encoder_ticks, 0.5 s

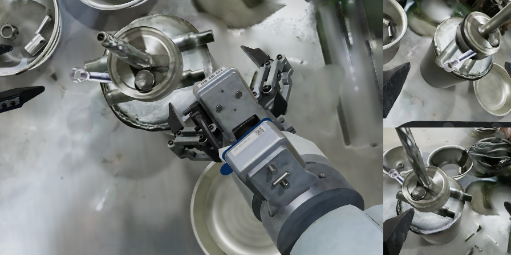R joints -72 41 8 128 41 -41 3, 409 -96 342, 61 48 -63, 62 -79 -1, 101. L joints 59 -30 -7 -109 -63 41 19, 429 138 326, 35 -67 -65, -61 -69 38, 101. Camera 300 -194 880, 9 21 -97, 2 -98 -21
1234,2512,2141,3502,2516,1576,2086,101,2725,1702,1969,806,1331,2519,2268,101

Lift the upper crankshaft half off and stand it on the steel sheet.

1434,2454,1943,3516,2656,1575,2196,101,2631,1760,2074,826,1289,2509,2347,101
